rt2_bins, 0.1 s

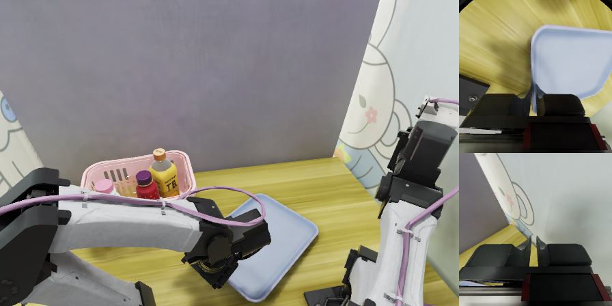R 189 -405 253, 72 -68 -10, -68 -73 0, 11. L 96 52 44, 44 3 -90, 59 -76 26, 8. Camera -237 92 635, 79 -14 -60, -18 -98 0

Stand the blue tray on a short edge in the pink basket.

0 128 128 128 128 128 128 225 128 127 134 128 128 128 255
